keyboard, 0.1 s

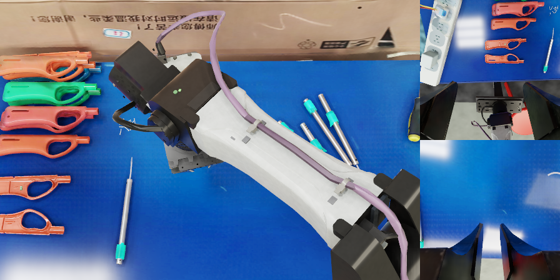R -17 742 256, 3 96 26, 98 -8 20, 22. L -354 500 237, 2 89 46, 100 0 -4, 87. Camera 817, 0 93 36, 100 0 0

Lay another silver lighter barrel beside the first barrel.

R> d25 r6 w4 q5 l1 z2
